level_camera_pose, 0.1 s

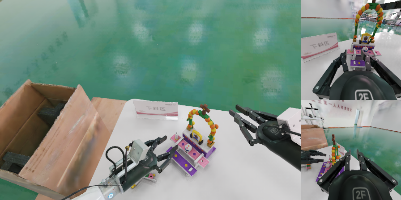R 214 484 334, -51 17 84, 84 -9 53, 23. L 2 625 306, 73 24 64, 67 -9 -73, 53. Camera 719, -9 76 64, 99 12 0
R554621333449517584584491553023 L500656327573524564567491427053

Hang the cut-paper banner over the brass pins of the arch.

R554621333449517584584491553024 L494658323580537548558473423093
